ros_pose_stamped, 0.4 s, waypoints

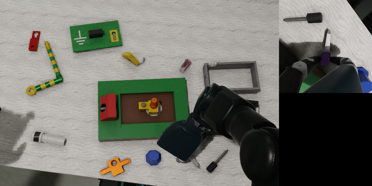R 393 -98 35, 1 -12 -99, -77 64 -8, 15, tips -7 75 199, 0 109 196, -12 80 139, -35 88 135, -57 99 133. L 356 336 229, 17 -43 -89, 97 -10 23, 55, tips -17 68 178, -8 174 173, 5 111 123, 28 117 119, 51 127 115. Camera 196 -3 1006, 33 5 -94, 14 -99 0
right_pose: {position: {x: 0.3935, y: -0.0982, z: 0.0348}, orientation: {x: 0.423, y: -0.904, z: 0.056, w: 0.020}}
right_gripper: {position: 0.0152}
right_thumb: {thumb_x: -0.0071, thumb_y: 0.0750, thumb_z: 0.1985}
right_index: {index_x: -0.0001, index_y: 0.1093, index_z: 0.1958}
right_middle: {middle_x: -0.0121, middle_y: 0.0801, middle_z: 0.1385}
right_ring: {ring_x: -0.0349, ring_y: 0.0884, ring_z: 0.1346}
right_little: {little_x: -0.0573, little_y: 0.0993, little_z: 0.1334}
left_pose: {position: {x: 0.3560, y: 0.3357, z: 0.2292}, orientation: {x: 0.737, y: 0.632, z: -0.080, w: 0.226}}
left_gripper: {position: 0.0550}
left_thumb: {thumb_x: -0.0169, thumb_y: 0.0682, thumb_z: 0.1779}
left_index: {index_x: -0.0077, index_y: 0.1744, index_z: 0.1728}
left_middle: {middle_x: 0.0049, middle_y: 0.1111, middle_z: 0.1233}
left_ring: {ring_x: 0.0280, ring_y: 0.1173, ring_z: 0.1188}
left_little: {little_x: 0.0513, little_y: 0.1272, little_z: 0.1151}

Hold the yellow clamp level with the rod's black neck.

right_pose: {position: {x: 0.4136, y: -0.0980, z: 0.1132}, orientation: {x: 0.258, y: -0.963, z: -0.025, w: -0.071}}
right_gripper: {position: 0.0000}
right_thumb: {thumb_x: -0.0071, thumb_y: 0.0749, thumb_z: 0.1986}
left_pose: {position: {x: 0.4041, y: 0.2225, z: 0.2053}, orientation: {x: 0.640, y: 0.635, z: -0.280, w: 0.331}}
left_gripper: {position: 0.0619}
left_thumb: {thumb_x: -0.0169, thumb_y: 0.0683, thumb_z: 0.1780}
left_index: {index_x: -0.0076, index_y: 0.1743, index_z: 0.1728}
